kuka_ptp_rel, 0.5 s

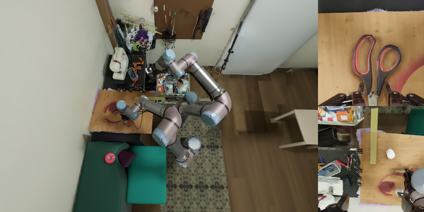R joints 44 -126 110 -95 -70 -42, 378 -276 425, 49 0 -87, -1 100 -1, 88. L joints 54 -60 94 -123 -90 58, 594 -55 53, -1 0 -100, 100 -6 -1, 37. Camera 284 394 1450, 1 -38 -93, -100 -2 0

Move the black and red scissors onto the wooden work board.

L: PTP_REL {A1 -0.09, A2 0.06, A3 -0.13, A4 0.15, A5 -0.01, A6 -0.40}
L: GRIP(0.2)
